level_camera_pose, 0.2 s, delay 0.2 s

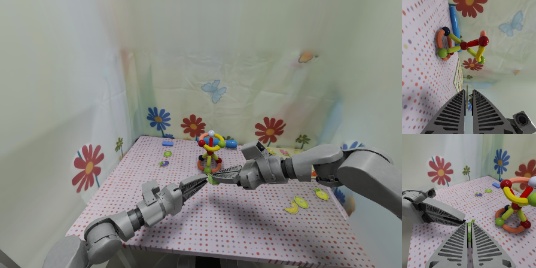R 55 453 419, -74 55 39, 51 8 86, 7. L 10 466 415, 77 8 63, 6 -100 5, 15. Base. Camera 587, 0 54 84, 100 0 0
R514613355426555539551508586007 L502616354577508563506400505015 B500500500

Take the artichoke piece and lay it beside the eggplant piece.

R514613355426555539551508586001 L504617355577508563506400505016
